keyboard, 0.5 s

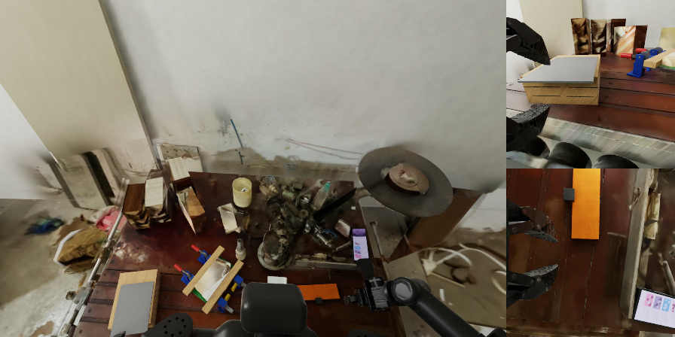R 424 1153 324, -2 98 20, 100 1 7, 39. L -471 1160 195, -12 44 89, 6 90 -44, 67. Camera 1226, 1 74 68, 100 -1 0

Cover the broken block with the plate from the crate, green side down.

L> a8 r6 w9 i11 e1 j1 x13
